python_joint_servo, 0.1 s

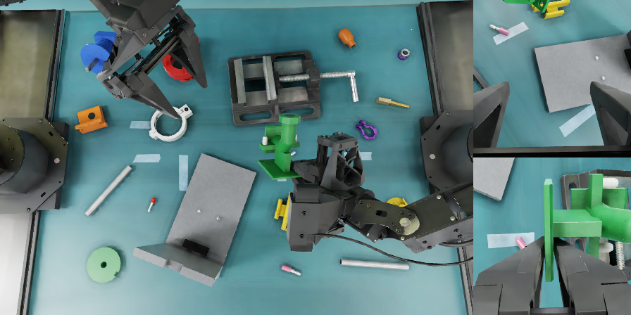R joints 27 -1 32 -53 57 49, -38 -84 148, 49 51 -71, 83 -3 56, 5. L joints 32 -5 23 -52 67 81, 60 83 222, -52 -54 -65, -81 57 18, 64. Camera -142 2 673, 23 2 -97, -1 -100 -2
right.servo_j([0.467, -0.018, 0.557, -0.926, 0.998, 0.854])
right.gripper.move(0.005)
left.servo_j([0.566, -0.093, 0.410, -0.907, 1.173, 1.418])
left.gripper.move(0.064)

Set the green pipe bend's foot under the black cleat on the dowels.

right.servo_j([0.437, -0.022, 0.523, -1.013, 0.940, 0.693])
right.gripper.move(0.000)
left.servo_j([0.632, 0.046, 0.344, -1.061, 1.338, 1.608])
